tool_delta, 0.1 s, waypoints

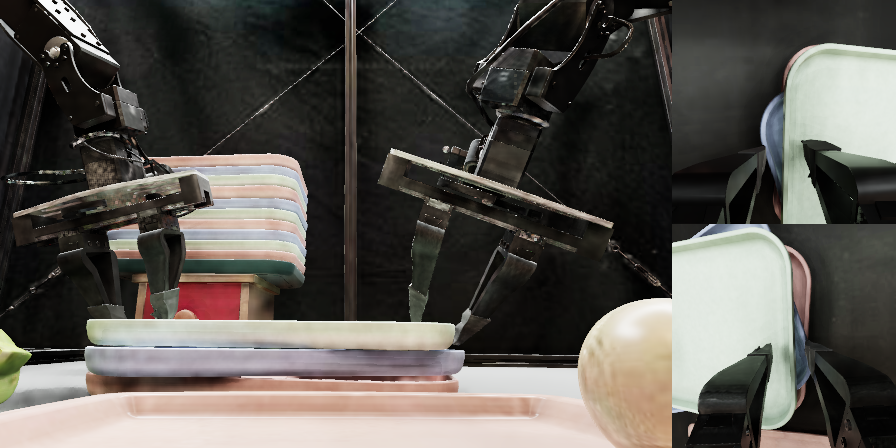R 73 -13 325, -32 86 41, 92 38 -8, 24. L -158 -13 361, 27 94 19, 96 -27 -5, 24. Camera 36, 0 -26 97, 100 -1 0

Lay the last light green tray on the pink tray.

R500503506499500500493 L498500506500500501493
